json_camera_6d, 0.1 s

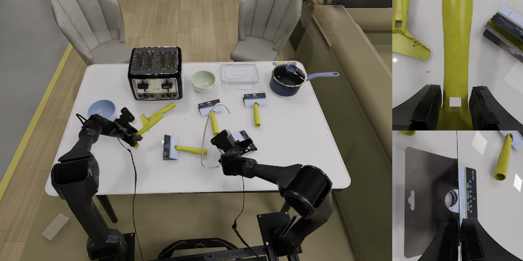R 172 66 925, 28 -18 94, 72 -61 -33, 1. L -258 18 970, 44 19 88, 61 65 -45, 23. Camera 906, 0 -54 -84
{"right": {"position": [0.172, 0.066, 0.925], "rotation": [-0.634, -0.772, 0.041, 0.720, -0.609, -0.332], "gripper": 0.001}, "left": {"position": [-0.258, 0.018, 0.970], "rotation": [0.656, -0.733, -0.177, 0.610, 0.654, -0.447], "gripper": 0.023}}

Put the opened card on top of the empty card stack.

{"right": {"position": [0.197, 0.052, 0.938], "rotation": [-0.627, -0.777, 0.047, 0.723, -0.604, -0.335], "gripper": 0.000}, "left": {"position": [-0.259, 0.033, 0.988], "rotation": [0.663, -0.729, -0.173, 0.608, 0.658, -0.444], "gripper": 0.000}}
